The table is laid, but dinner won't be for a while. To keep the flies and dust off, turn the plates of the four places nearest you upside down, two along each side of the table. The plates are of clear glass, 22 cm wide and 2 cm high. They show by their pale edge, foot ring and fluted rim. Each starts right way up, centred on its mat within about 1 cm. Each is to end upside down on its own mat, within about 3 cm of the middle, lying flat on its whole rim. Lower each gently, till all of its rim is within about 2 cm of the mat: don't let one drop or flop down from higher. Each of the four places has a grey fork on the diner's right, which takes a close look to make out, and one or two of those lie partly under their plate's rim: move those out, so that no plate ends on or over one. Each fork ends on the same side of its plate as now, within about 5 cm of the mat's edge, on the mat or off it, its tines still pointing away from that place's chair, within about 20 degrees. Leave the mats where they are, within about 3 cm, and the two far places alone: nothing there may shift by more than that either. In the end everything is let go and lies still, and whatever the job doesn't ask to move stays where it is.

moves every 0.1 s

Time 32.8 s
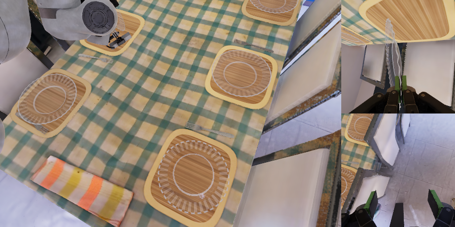C564 R613568269504588547599502490088e584524121 L428620419471553580413520455004e422541269

L501463491491530539495
L501468493492530539495
L501472495493530539495
L500477497494529539495
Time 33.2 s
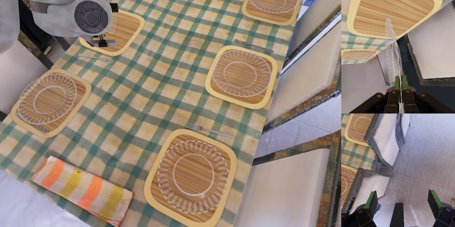C564 R613568269504588547599502490088e584524121 L428617419473550582404478482004e421539268

L499481499495529540495
L497485502496528541495
L497489506497528542495
L498494510498527543495
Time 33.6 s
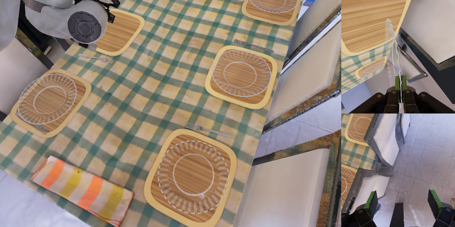C564 R613568269504588547599502489088e584524121 L425618419476546585420441509004e421540268

L501499514499527544495
L503501516500525543495
L504502517500524542495
L504501517501522539495
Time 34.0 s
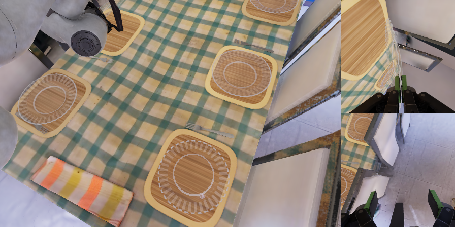C564 R613568269504588547599502489088e584524121 L423624422478540589455415526004e423546271

L503498517501520537495
L502495516502517530495
L502492515502514526495
L502488512503510518495
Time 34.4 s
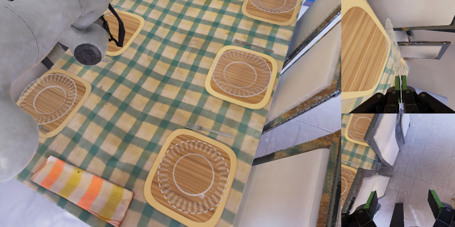C564 R613568269504588547599502489088e584524121 L423630425481535592484407533004e424553273

L503484509503507513495
L503480507503505508495
L503477506503504506495
L502476505503504505495
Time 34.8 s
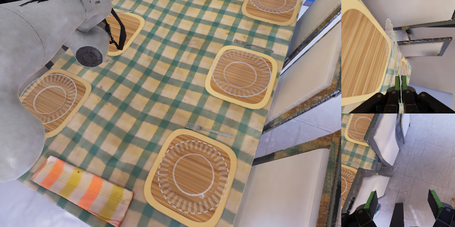C564 R613568269504588547599502489088e584524121 L423631426481534592490406533004e424555274

L502477504503504505495
L502478504503503504495
L501478504503503504495
L502478504503503503495
L502478504503503503495
L501481504503503503495
L501483504503503503495
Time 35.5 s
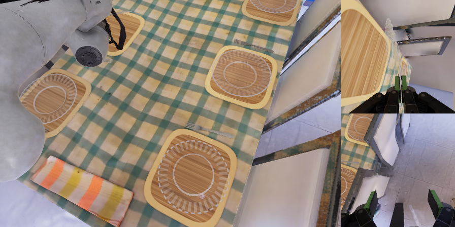C564 R613568269504588547599502489088e584524121 L423631426482534592491406533004e424555274

L501487504503503503495
L502491504503503503495
L502492504503502502495
L502492505504502502495
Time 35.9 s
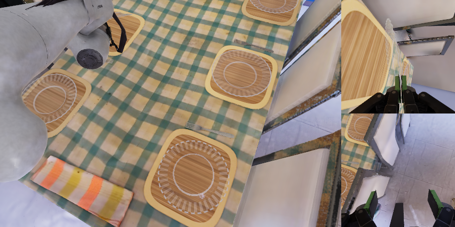C564 R613568269504588547599502489088e584524121 L423634425481535592493406534004e425557274

L503491504504502501514
L504490504504502501500
L505494501503503501511
L505500498502503501500
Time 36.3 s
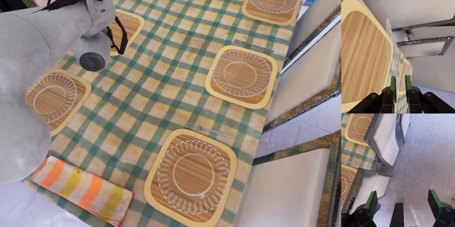C564 R613568269504588547599502490088e584524121 L423636426481533592493406532017e425558275

L505508496500503500512
L504515495499502500514
L504520495497502500523
L503522496495502499511
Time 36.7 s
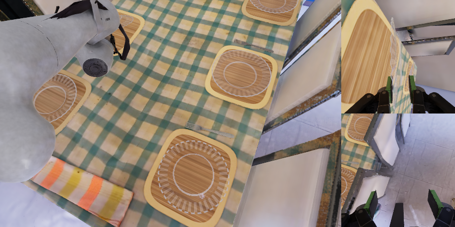C564 R613568269504588547599502490088e584524121 L423642424481535592493406534030e425560275

L502522498493502498511
L502522500490502497500
L501519502488502498500
L500516503488503498500
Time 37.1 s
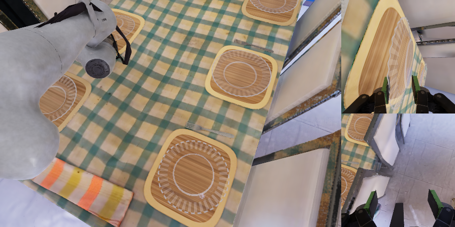C564 R613568269504588547599502489088e584524121 L424654422482545587490411544041e423566277

L500511504488503498500
L501509504489504498500
L503506503490504499500
L505504501490504499500
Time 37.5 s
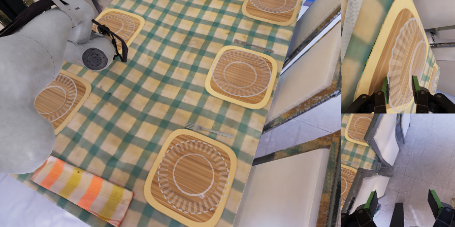C564 R613568269504588547599502489088e584524121 L423659423483556581488417555041e417570279

L506501498492504498500
L506503493493503498500
L506502490495503500500
L507502489496503502500
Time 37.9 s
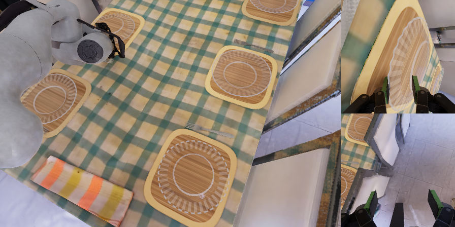C564 R613568269504588547599502489088e584524121 L423660424485560578485420558041e412570280

L507502488497503503500
L507502488497504504500
L507502488497504504500
L507502488497504504500
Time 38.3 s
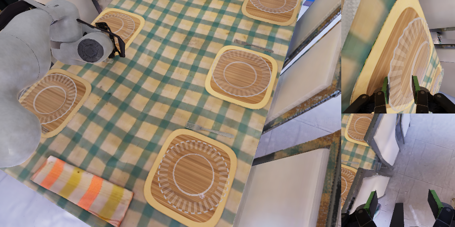C564 R613568269504588547599502489088e584524121 L423660424485561578484421558041e412570280

L507502488497504504500
L507502488497505504500
L507502488497505504500
L507502488497505504500
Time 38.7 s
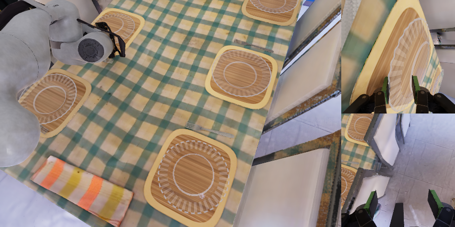C564 R613568269504588547599502489088e584524121 L423660424484561578483421558041e411570280

L507502488498505504500
L507502488498505504500
L507502488498505504500
L507502489498504503500
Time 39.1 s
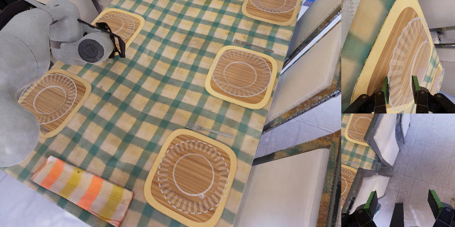C564 R613568269504588547599502489088e584524121 L423660424485561578485420559041e411570280

L507502489498504502500
L507502489498504502500
L507502489498504502500
L507502489498504502500
L507502489498504502500
L506502489498503501500
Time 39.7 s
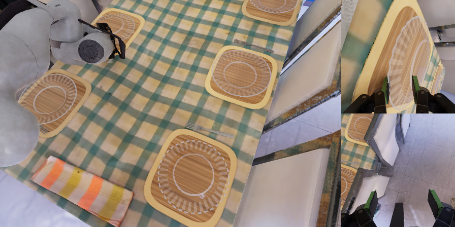C564 R613568269504588547599502489088e584524121 L423660423485560578488420559041e411569280

L506502490
L505502492
L504502494
L503502495
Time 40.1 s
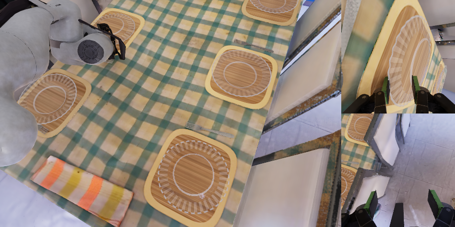C564 R613568269504588547599502489088e584524121 L424660422485561578489421560041e412568280

L503502495
L503501496
L503501495
L503501494
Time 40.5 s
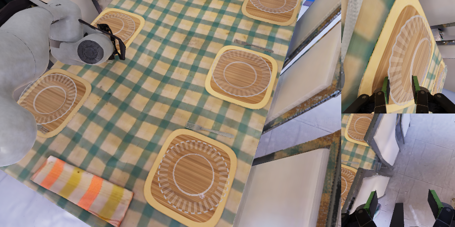C564 R613568269504588547599502489088e584524121 L424660422486561578489421560041e412567280

L504501490
L504501486
L504500480
L505499476
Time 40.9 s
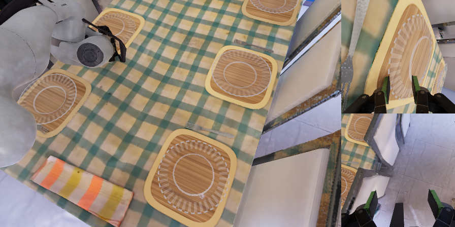C564 R613568269504588547599502489088e584524121 L425660419487561578489421560041e414564279

L503490474
L502482474
L493468475499493498500
L484455477500488495500
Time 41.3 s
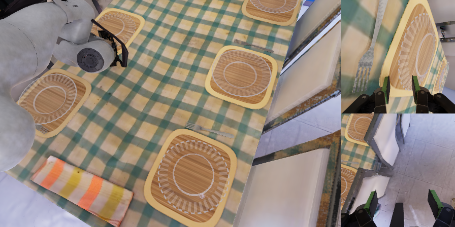C564 R613568269504588547599502489088e584524121 L427658411487563577487422562041e418556276

L468448473500478490500
L456447468501470485500
L445455459500462481494
L439463452499457478494
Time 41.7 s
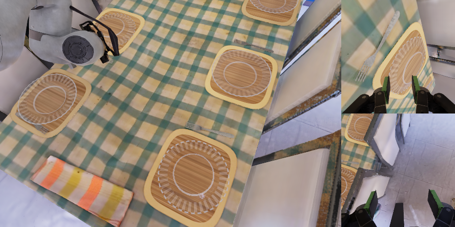C564 R613568269504588547599502489088e584524121 L417646403477566571459427554038e417541270

L437472447499454477492
L437477446498454476500
L438482446498454475495
L438483447498454474500
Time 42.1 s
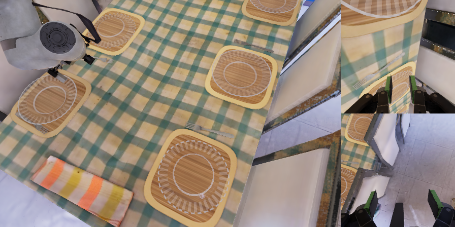C564 R613568269504588547599502489088e584524121 L400642387465575556424442529032e411527262

L437486447498454474500
L436488448497454474500
L437491448497453474500
L437493448496454474500
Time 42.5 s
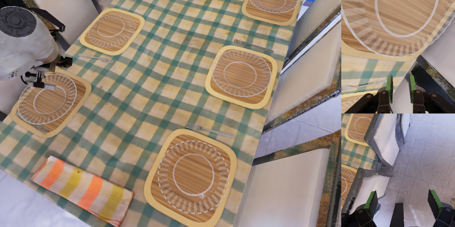C564 R613568269504588547599502489088e584524121 L382642371465587536406466491030e402519255

L437497448495454475500
L437500449495455475500
L437505449495455476500
L437508450495456476500
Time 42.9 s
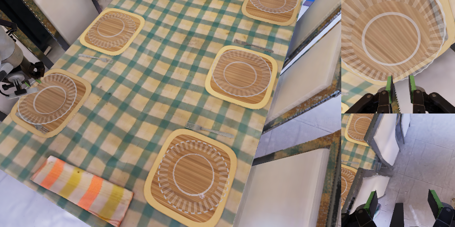C564 R613568269504588547599502489088e584524121 L363645354476596515415487449030e392515250

L439512451495458478500
L442515454495460479500
L450515462496465482500
L457515470497470485500
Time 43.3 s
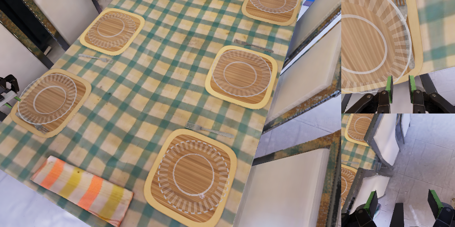C564 R613568269504588547599502489088e584524121 L346651337491600502439496421030e383515248

L469512483498478488500
L478510493499484491500
L487506503500490494500
L492502509501494496500
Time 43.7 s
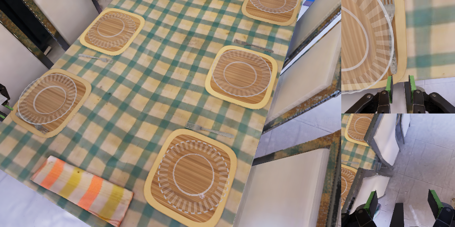C564 R613568269504588547599502489088e584524121 L340655330497600498451497413030e379516248

L494499512502496497500
L494497513502496497500
L492497513502496497500
L491497513502496497500
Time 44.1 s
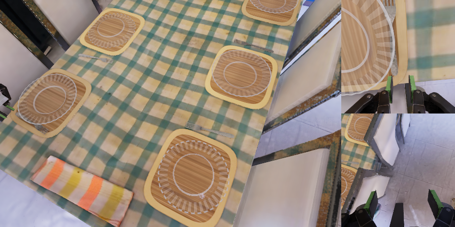C564 R613568269504588547599502489088e584524121 L341655331498600498451497413030e379516248

L491497512502496497500
L491497512502496497500
L491497512502496497500
L491497512502496497500
L491497512502496497500
L491497511501497498500
L493499509
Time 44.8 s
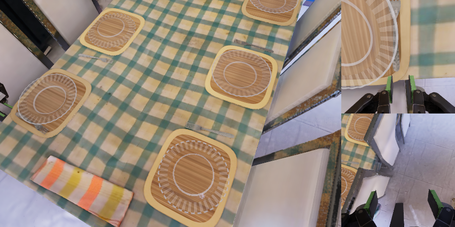C564 R613568269504588547599502489088e584524121 L339654332500600500454499411030e379516248

L497501506
L500501504
L500501502
hold
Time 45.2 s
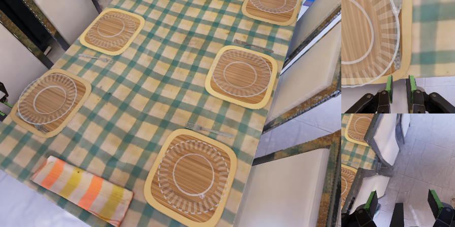C564 R613568269504588547599502489088e584524121 L339655333500600499454499411030e378517249

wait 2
L499501503
L497502504501501500500
L495506506500502500500
L493509508500503500500
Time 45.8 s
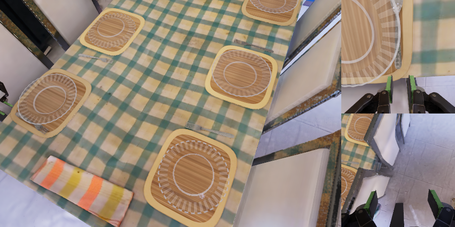C564 R613568269504588547599502489088e584524121 L338655334500600500453500412030e378518250

L492513509500503500500
L493516509
L495517507
L497516506
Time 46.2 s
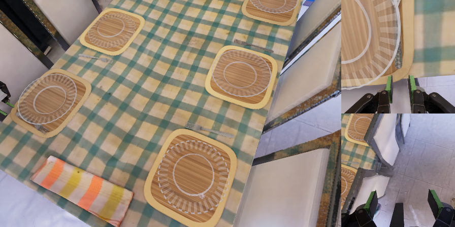C564 R613568269504588547599502489088e584524121 L337659335501600499452499412030e376521252

L499514504
L500511504
L501508503
L502505502
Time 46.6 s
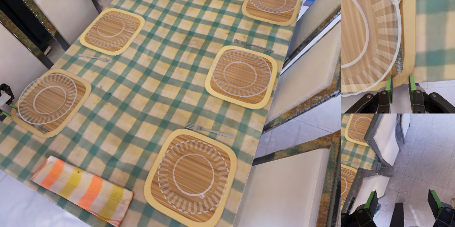C564 R613568269504588547599502489088e584524121 L337663336501600498451499413030e375523254

L503504501
L504503500
L505503498
L506503497
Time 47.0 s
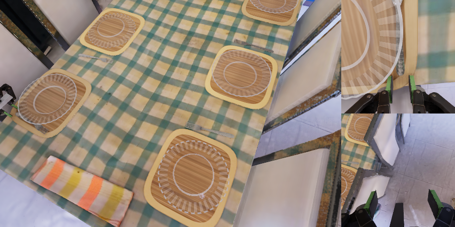C564 R613568269504588547599502489088e584524121 L338663336501600498451499413030e375523254

L506503496
L506502496e499496495
L505502496e499496495
L504501496
